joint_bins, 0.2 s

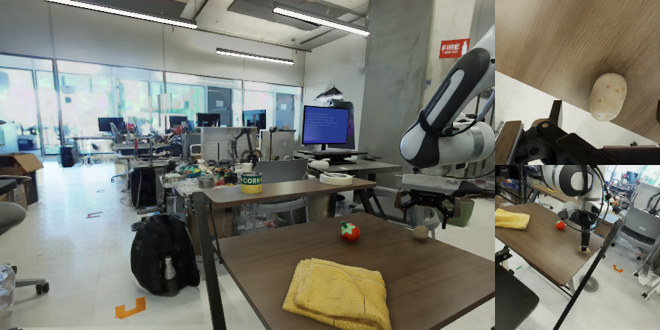R joints 3 56 -21 -95 18 154 35, 659 -220 51, 8 -17 -98, 86 51 -2, 89. Camera 246 542 332, 90 -40 -16, -41 -91 2

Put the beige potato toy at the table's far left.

128 131 126 132 129 127 133 254
